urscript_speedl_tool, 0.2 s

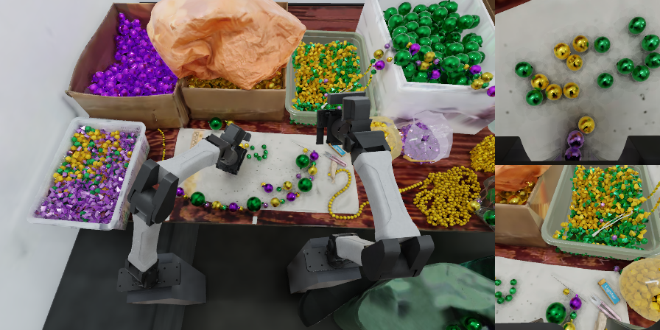R 246 725 481, -5 66 75, 100 -1 7, 73. L -80 939 461, 15 93 32, 91 0 -41, 35. Camera 958, -2 89 46, 100 2 0

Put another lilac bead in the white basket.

speedl(in_tool([0.000, 0.000, 0.000, 0.00, 0.00, 0.00]), a=5) # right
rq_move(4) # right
speedl(in_tool([-0.003, 0.001, 0.002, 0.00, 0.00, 0.00]), a=5) # left
rq_move(129) # left
